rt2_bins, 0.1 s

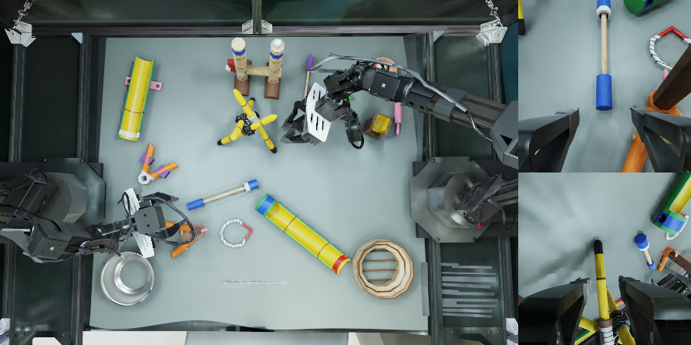R 150 -65 80, -36 55 -75, -83 18 53, 28. L -24 187 39, 23 -68 -70, -95 -32 0, 46. Camera 3 -2 854, 7 0 -100, 0 -100 0

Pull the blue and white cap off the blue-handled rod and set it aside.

0 128 128 128 128 128 128 136 129 125 124 128 128 128 63
